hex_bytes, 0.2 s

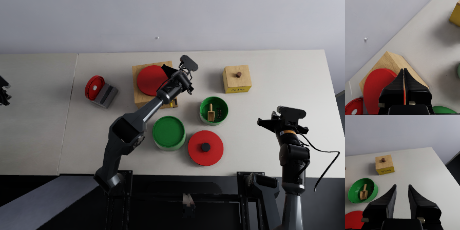R 357 773 240, 17 64 75, 98 -1 -22, 24. L -20 854 461, -3 80 60, 75 41 -51, 0. Camera 1031, -5 95 30, 100 5 0

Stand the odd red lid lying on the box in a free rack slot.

800800800800800800C167CA7F384D800800800FFF
